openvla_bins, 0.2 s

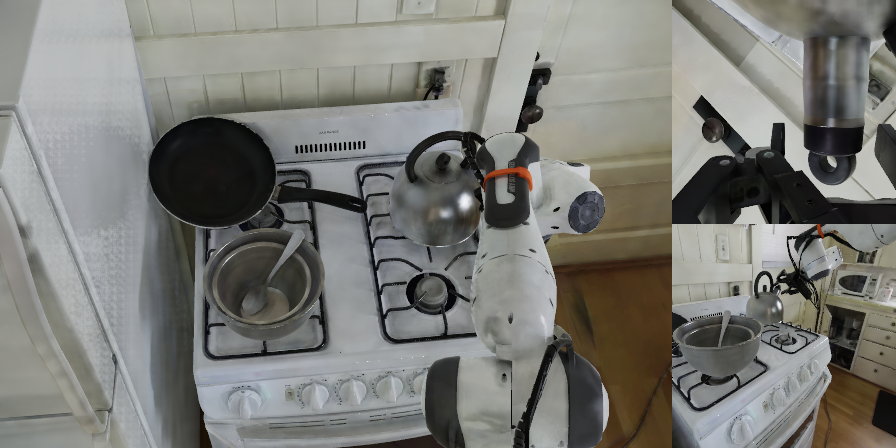R 324 -136 1451, -19 -34 92, -65 -66 -38, 57. Camera 1220, 0 -62 -78

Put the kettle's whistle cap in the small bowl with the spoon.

128 128 128 128 129 129 51
